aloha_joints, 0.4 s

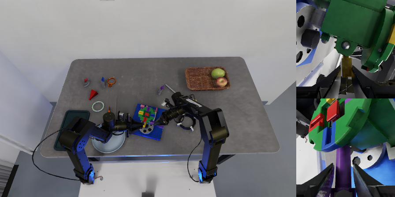R joints 18 107 69 -49 -59 -36, 271 -61 98, -26 82 -51, 69 -21 -70, 26. L joints -24 104 27 62 59 -94, 256 21 110, 9 -99 -14, 34 -10 93, 14. Camera -121 -34 986, 53 2 -85, -1 -100 -3
[-0.422, 1.816, 0.474, 1.087, 1.028, -1.645, 0.16, 0.307, 1.866, 1.199, -0.854, -1.027, -0.623, 0.31]

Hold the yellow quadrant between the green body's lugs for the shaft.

[-0.425, 1.815, 0.468, 1.093, 1.013, -1.650, 0.29, 0.307, 1.867, 1.199, -0.854, -1.027, -0.624, 0.00]
